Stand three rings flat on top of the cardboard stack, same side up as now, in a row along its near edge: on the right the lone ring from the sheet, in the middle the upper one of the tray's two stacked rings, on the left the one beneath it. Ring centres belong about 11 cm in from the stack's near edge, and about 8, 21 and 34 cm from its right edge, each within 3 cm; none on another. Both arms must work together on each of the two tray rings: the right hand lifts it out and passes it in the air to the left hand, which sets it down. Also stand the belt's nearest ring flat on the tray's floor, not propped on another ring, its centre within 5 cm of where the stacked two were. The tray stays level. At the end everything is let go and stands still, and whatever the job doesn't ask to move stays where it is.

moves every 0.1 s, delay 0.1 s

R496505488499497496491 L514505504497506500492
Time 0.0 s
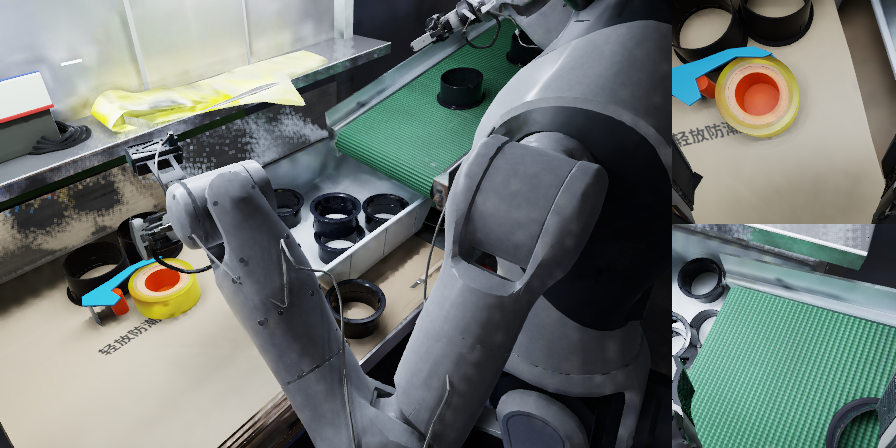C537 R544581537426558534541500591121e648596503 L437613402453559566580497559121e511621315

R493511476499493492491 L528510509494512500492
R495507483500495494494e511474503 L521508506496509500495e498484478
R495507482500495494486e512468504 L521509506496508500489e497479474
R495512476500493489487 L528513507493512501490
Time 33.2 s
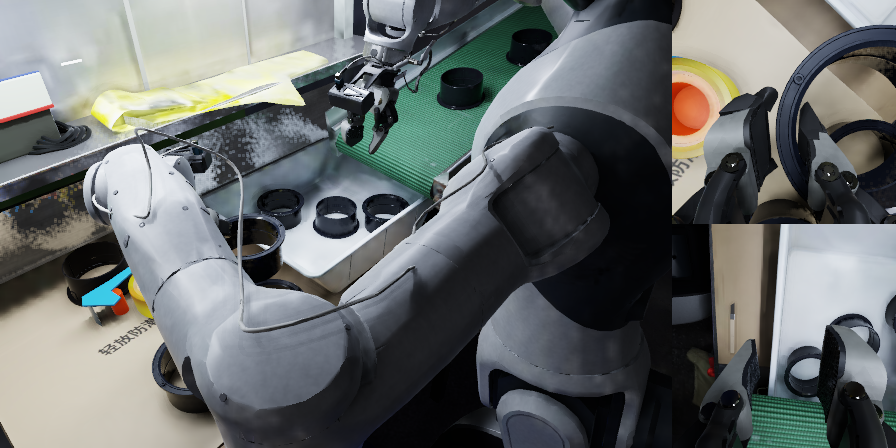C537 R510604449478595479420494560039e592535499 L449623403507576565600491500012e491572299

R514498523500508500500 L488500478499494500490
R515497522501508501500e523507511 L489500478499495500490
R519497527501509501500e528508512 L487500473500494500490
R520496531500510501500 L484500466500492500490
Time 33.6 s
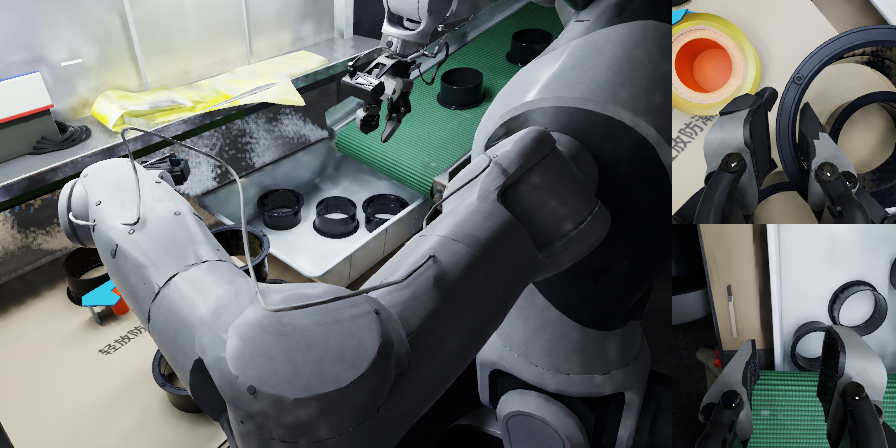C537 R517603459475596484428493569039e603536504 L443622394501576565599491509012e495565295

R514497523500507500500 L490501476499494500490
R514497523501507500500 L490501476499495500490
R518497527501509500500 L488499473500494500490
R521496532501511501500 L484500466499492500490
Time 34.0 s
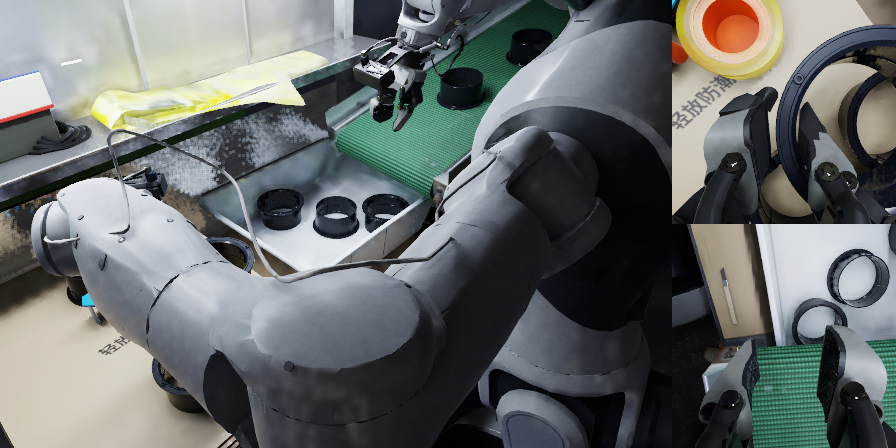C537 R524601469474596487436493576039e613538507 L438622384495576565598491517012e499559292

R514497522500507501500 L490500477499494500490
R514497522500507501500 L490500476499494499490
R518497527501509500500 L488499472500494499490
R521496532501511500500 L484500466500492500490e509481498
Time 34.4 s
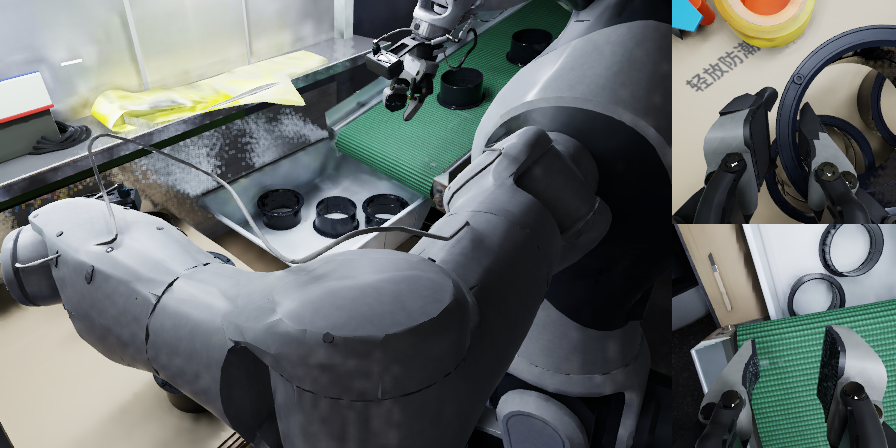C537 R531600479472595491445491583039e623541508 L433622374490576564596491526012e503554290

R514497522501507501500 L490500477500494500490e506485500
R514498522500507501500 L491500476499495500490
R519498527500509500500e525504496 L488498473500494500490
R521496532501511501500e528505495 L484500466499492500490
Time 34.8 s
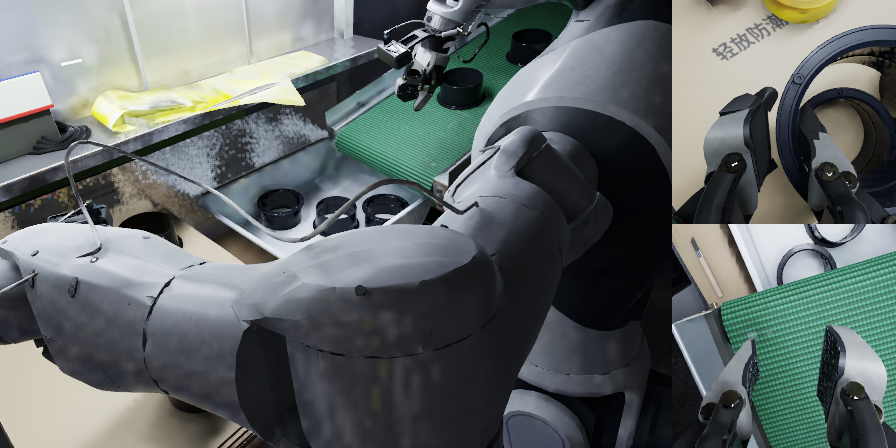C537 R537599489470595495455490589039e632545509 L429622363485576563594491534012e505549289

R514496522501507501500 L490500477499494500490
R514497521500507501500 L490499477500494500490
R518497527501509500500 L487499473500493500490
R521496532501511501500 L485499466499492500490
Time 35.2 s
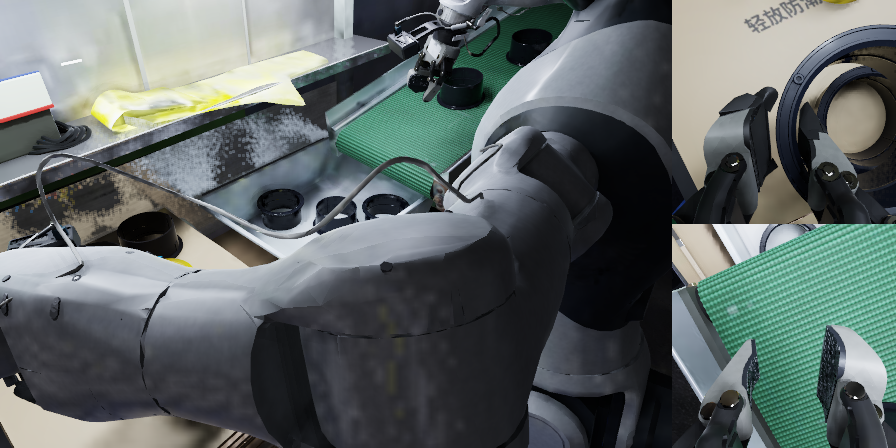C537 R544598499470595500465489593039e640548507 L424622353479576562590491542012e507547289

R514497522500508501500 L490499477500495500490
R514497522500508501500e514505496 L490501477500495500490
R518497527501509500500e516506495 L488503473500493500490
R521495532501510501500 L486504468500492500490
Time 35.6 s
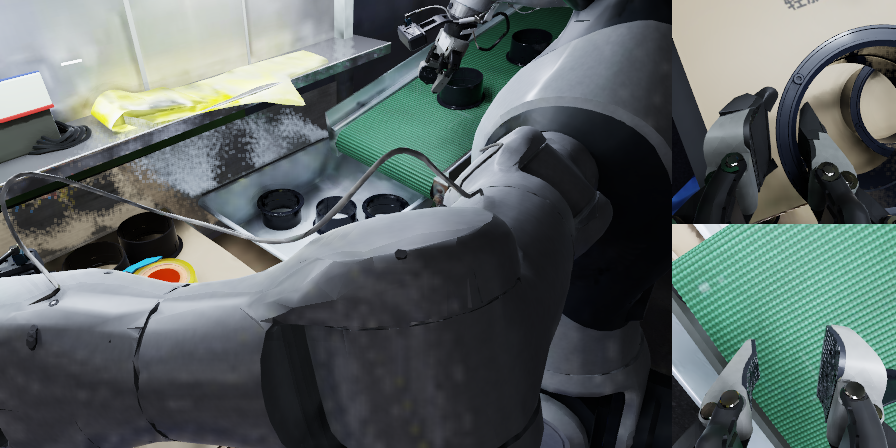C537 R551597509469595505477488596039e647552506 L419622343474576559586491550012e507546289

R514497522500507501500 L491503477500495500490
R514498521500507501500 L494512483500495500490
R518497527500509500500 L495522485500493500490
R521497531500511501500 L496529482499493499490
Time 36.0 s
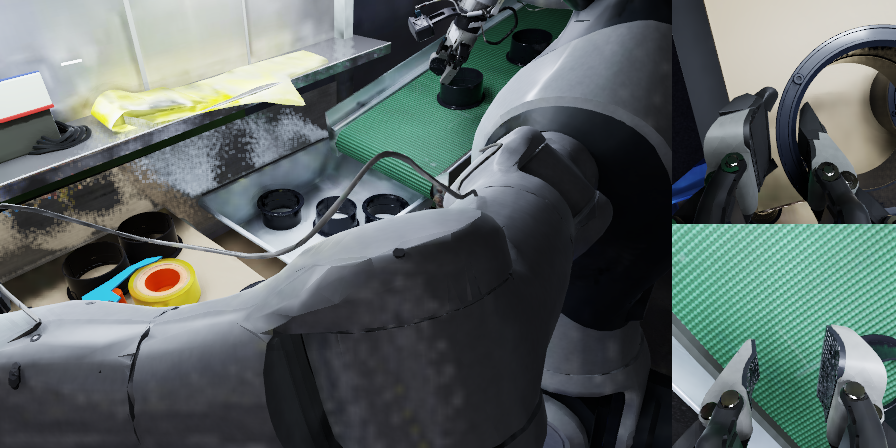C537 R558596519470595509488487598039e652556505 L414625334468575557581491558012e507546289

R514497522501507501500 L499520488499496499490
R515499521501507501505 L500518494500497499490
R518501523501508500505 L500518498
R518502523500508500500 L502520498500498500490
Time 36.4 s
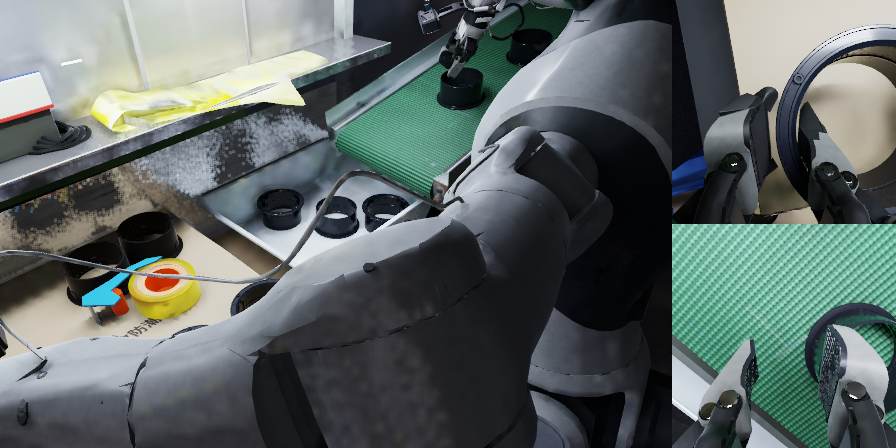C537 R564595528470595513499486599041e656557503 L413634330465576555577491563012e506549289

R514500518501506501500 L501515498
R511500514501505501500 L502511499
R509501510500504501500 L502510500
R508502509500503500500 L501509500
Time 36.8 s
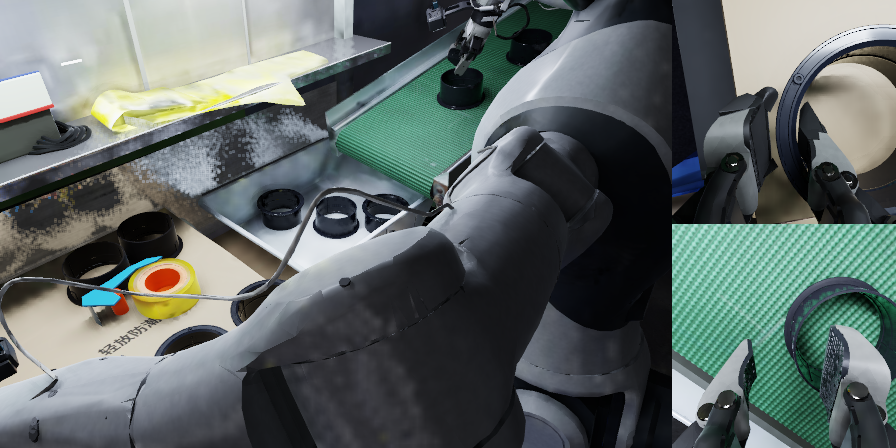C537 R570596534471594516507485599043e659559501 L414639330464576554576491564012e505550289

R507503508500503500500 L501509500
R505502506 L501507500
R505502505500502500500 L501506500
R505502505 L501505500
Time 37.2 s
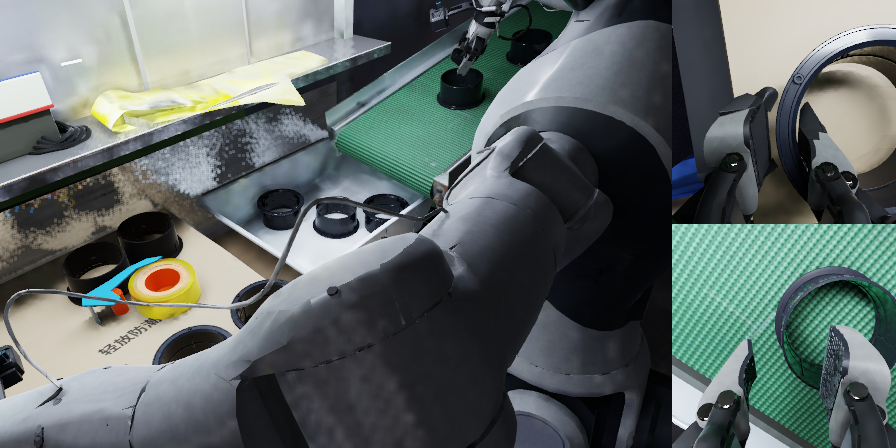C537 R572597537472594517511485598043e660559500 L414642330464576554576491564012e504552289

R505502505500502500500e505491494 L501505500
R505502505e506487493 L500505500
R506501505501502500500 L500504500
R503500503 L500502500
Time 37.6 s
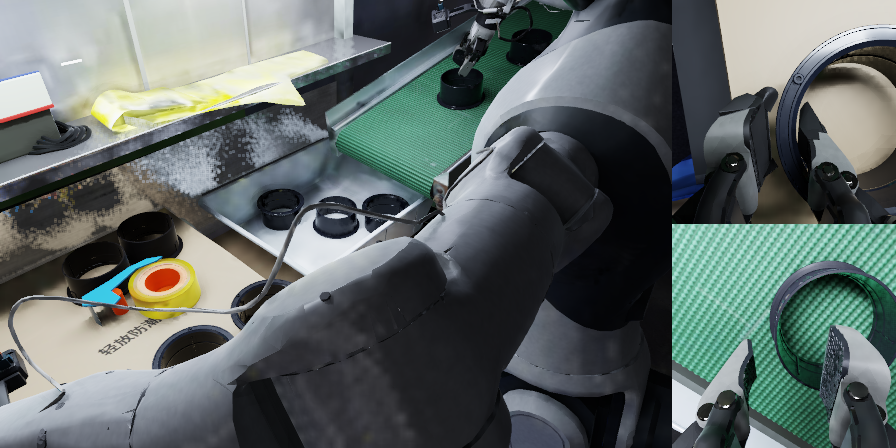C537 R574598539472594518513485598043e662557499 L414644330464576554576491564012e503552290

Re501491497
Re501490497
R503500501
hold
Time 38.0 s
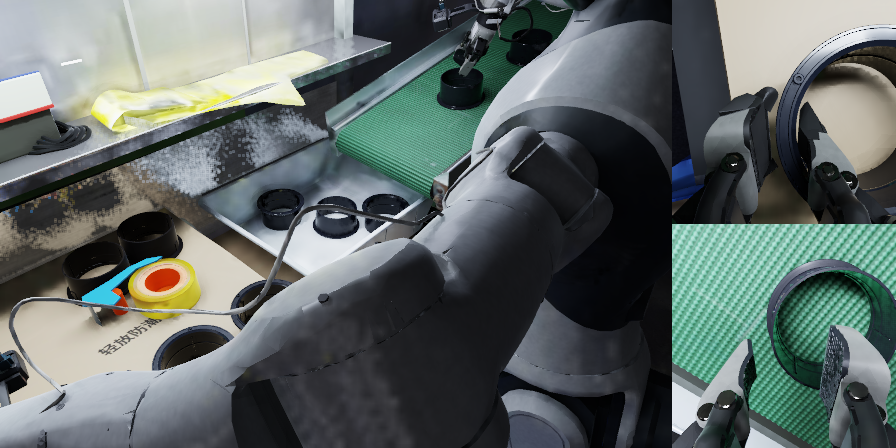C537 R574598539471594519514485598043e662556498 L414644330464576554576491564012e503553290

hold
hold
hold
hold
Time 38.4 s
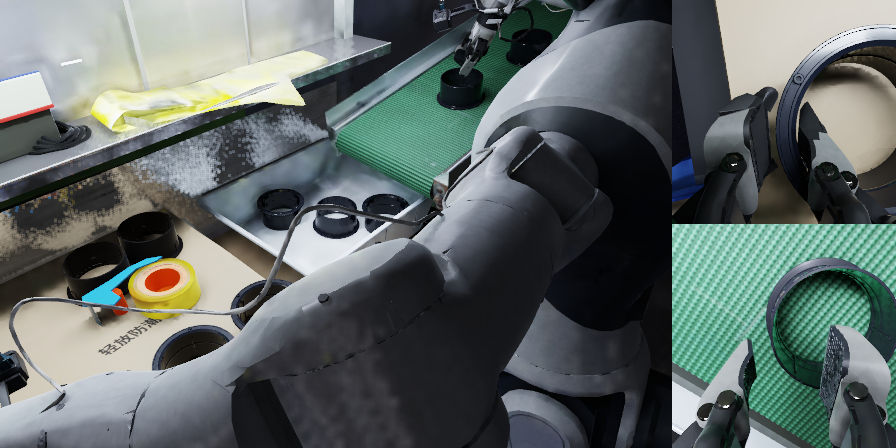C537 R574598539472594519514485598043e662556498 L414644330464576554576491564012e503553290

hold
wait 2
R499510498
R499520495 L500501500
R500526496e504491494 L500502499
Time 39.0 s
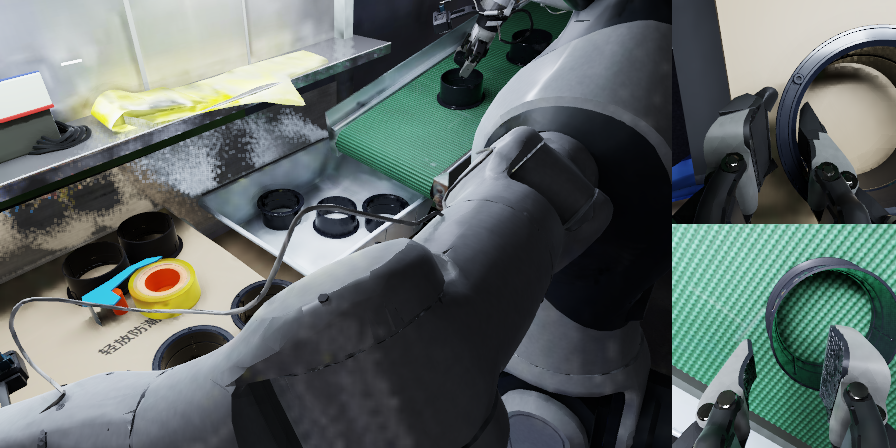C537 R574600539472594519514484598043e663555497 L414644330464576554576491564012e503553290

R502525500e503481492 L500502499
R508524504 L499501499
R506524503 L499501500
R503514501500500499460e499493498 L500501500499500500528
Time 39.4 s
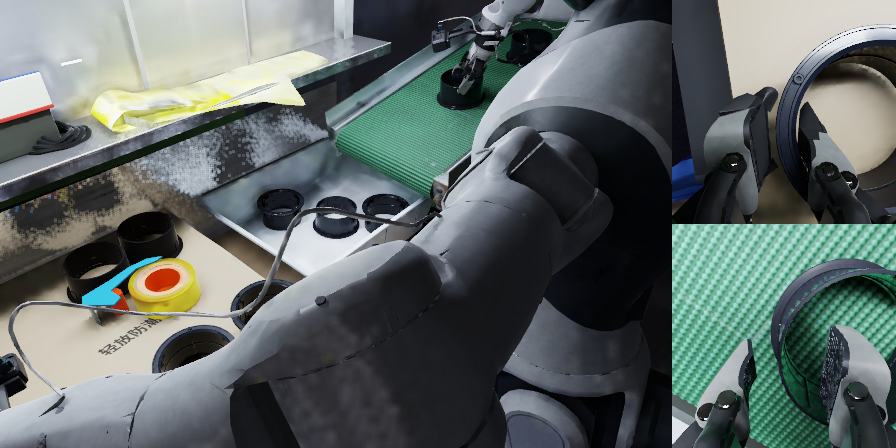C537 R575610539471594519514485598043e664552495 L414645329464576554576491564012e503553290

R502505500500500499460e498492499 L500500501499500500528
R502500501500500499470 L501499501500500500522
R500499501500500500490 L500498501500500500505
R500499501500500500490
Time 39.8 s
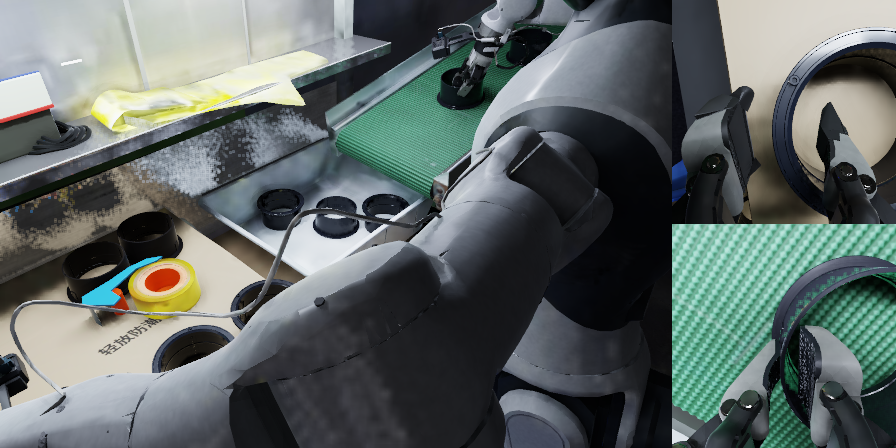C537 R575613539472594518513485598011e664551495 L414646329464576553576491564038e503553290

R500499501500500500490
hold
R499495500 L500489500
R498491499 L500478500
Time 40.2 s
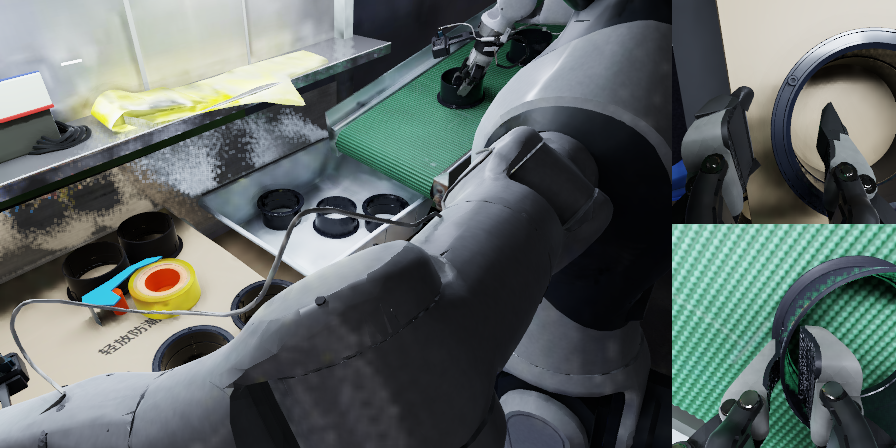C537 R575612539472594518513485598011e664550494 L414644329464577553576491564039e504552290

R498488499 L498470500
R498489498e497484496 L498471501
R498490499e496480495 L499475501
R501492501 L499480501
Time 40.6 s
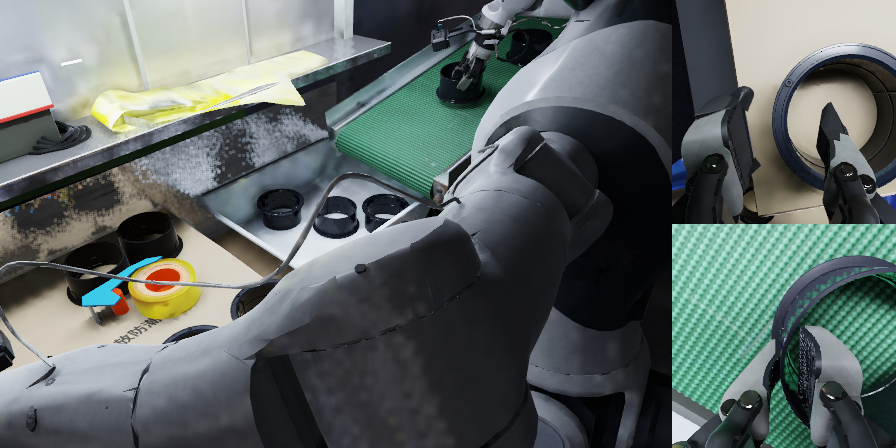C537 R574608538471594518513486598011e664548494 L414635329464577553576491564039e506548289

R500495500 L499486501
R500495500 L499488501
R500496500e497489496 L500490501
R500496500e497487495 L500490501
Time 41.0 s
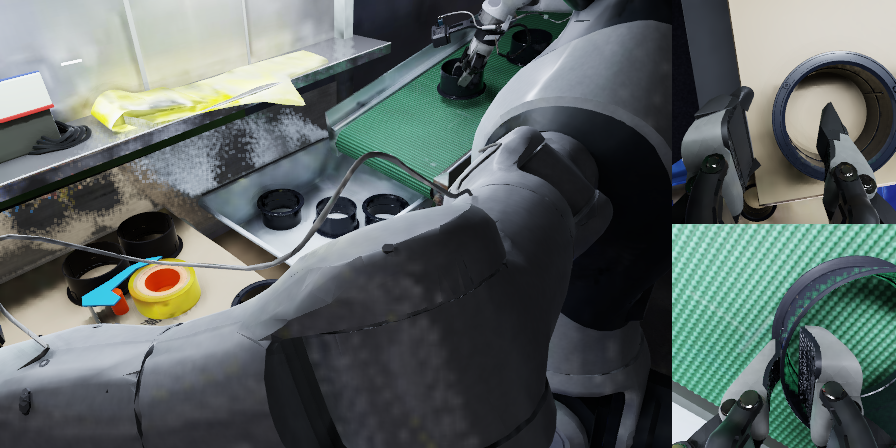C537 R574606538472594518513485598011e663545493 L414629329464577553576491564039e508546289

R501497501 L500492501
R500497501 L499493501
R500497500 L499493501
R500497500 L500492500
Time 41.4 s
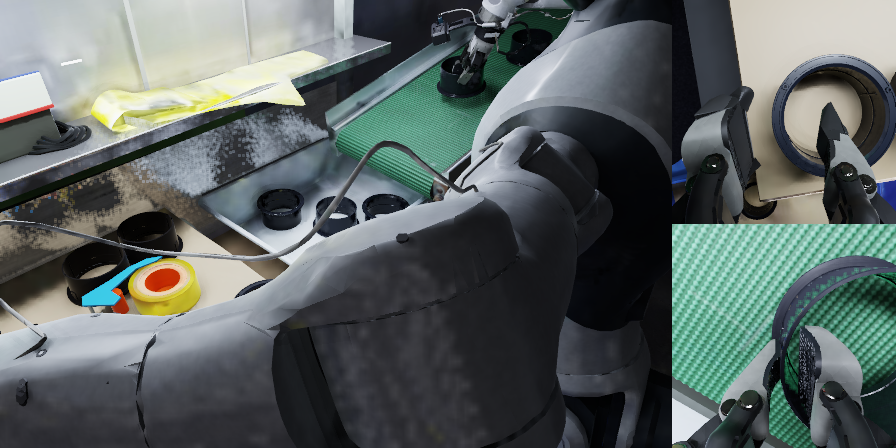C537 R574605538472594518513485598011e662542492 L414627329464577553576491564039e508545289

R500497500e498492497 L500494500
Re498492497 L500497500
hold
hold
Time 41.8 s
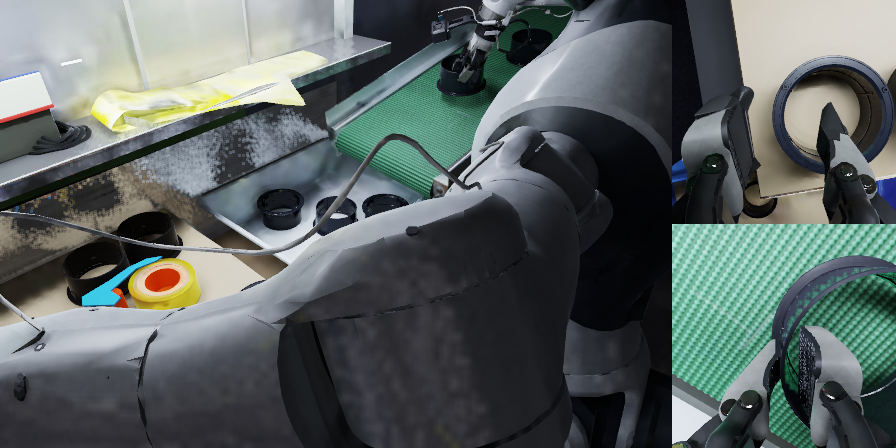C537 R574604538472594518513485598011e662540491 L414625329464577553576491564039e509544289

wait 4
R490502489500502500490
R480503478500503501490
R475503471499502501490
R475503471499502501490
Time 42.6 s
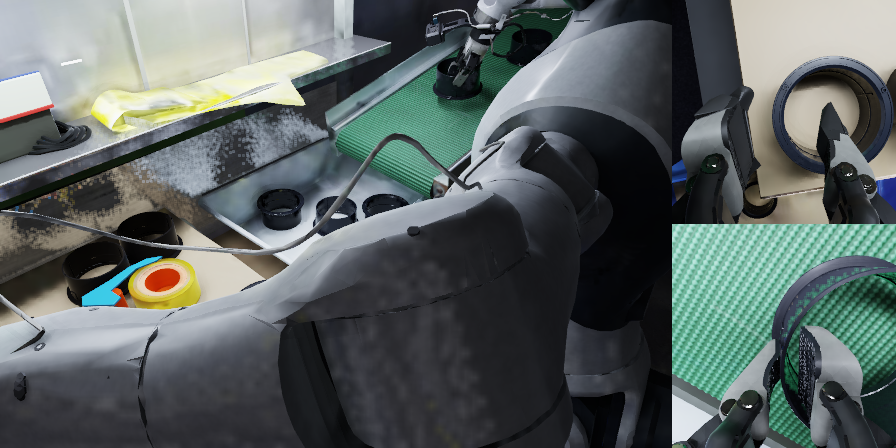C537 R569605533472594519517486597011e660539492 L414625329464576553576491564039e509544289

R475503471500502500490
R484502481
R484503481500501500490
R479503477499503501490
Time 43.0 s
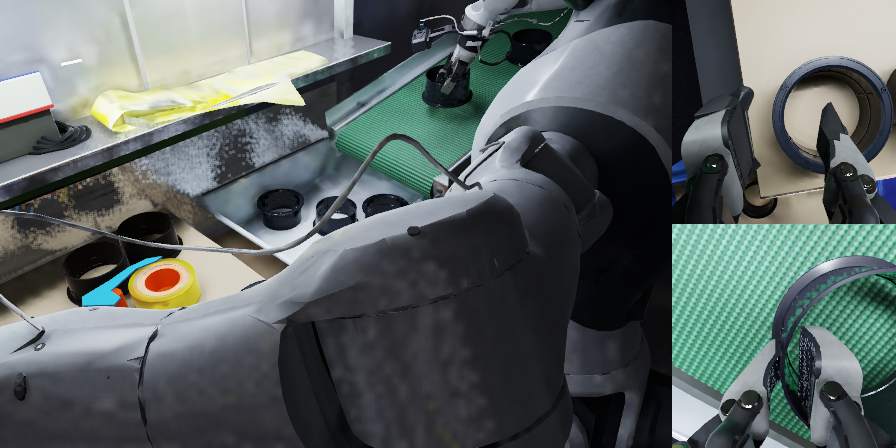C537 R561606523471594519521487597011e654535494 L414625329464576553576491564039e509544289

R476504471499502501490
R484502481e487496505
R485503480500501500490e485496506
R479503476
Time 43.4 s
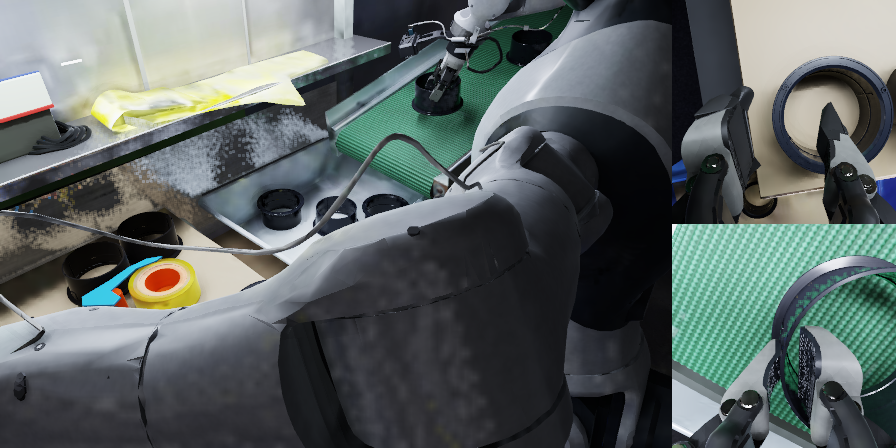C537 R553607514471594519525488596011e648532495 L414625329464576553576491564039e509544289

R476504471500502500490
R484503481
R484504481500501500490e481496505
R480504476499502501490e476497506
